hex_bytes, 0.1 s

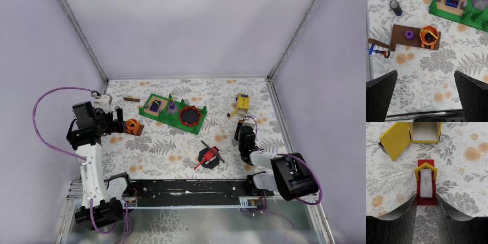R 313 902 478, 21 40 89, 98 -4 -22, 30. L -327 702 414, 6 64 76, 100 0 -8, 88. Camera 965, -2 86 51, 100 2 0

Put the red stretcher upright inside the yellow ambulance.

7DD7FF8348057FF804FEF800800800800800800000
